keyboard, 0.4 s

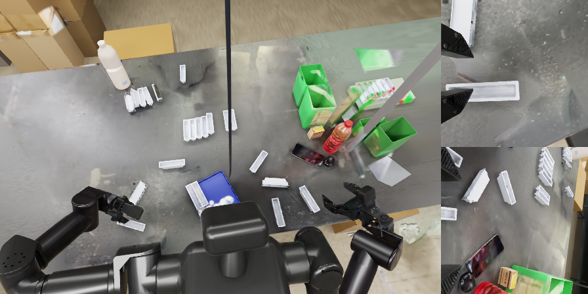R 438 1032 337, -36 58 73, 89 -3 46, 103. L -446 1172 268, 0 100 2, -33 2 -95, 44. Camera 1268, -2 89 46, 100 2 0

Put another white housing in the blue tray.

L> a31 f11 s17 q3 l1
